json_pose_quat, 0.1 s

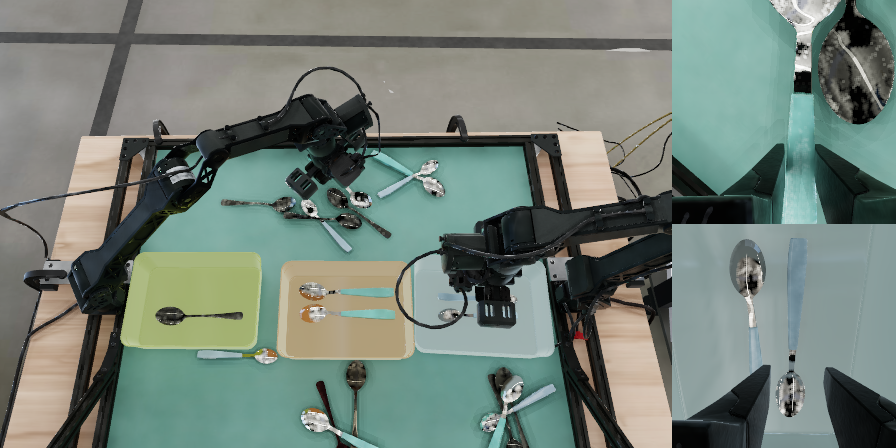R 2 -273 93, 0 0 -100, 100 -7 0, 28. L 279 16 37, 12 -11 -99, -69 70 -16, 15. Camera -290 -16 1016, 42 2 -91, 0 -100 -2
{"right": {"position": [0.002, -0.273, 0.093], "rotation": [0.002, 0.732, 0.681, -0.001], "gripper": 0.028}, "left": {"position": [0.279, 0.016, 0.037], "rotation": [0.032, -0.378, 0.922, -0.075], "gripper": 0.015}}

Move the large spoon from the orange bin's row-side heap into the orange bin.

{"left": {"position": [0.277, 0.020, 0.052], "rotation": [0.029, -0.403, 0.912, -0.076], "gripper": 0.000}}
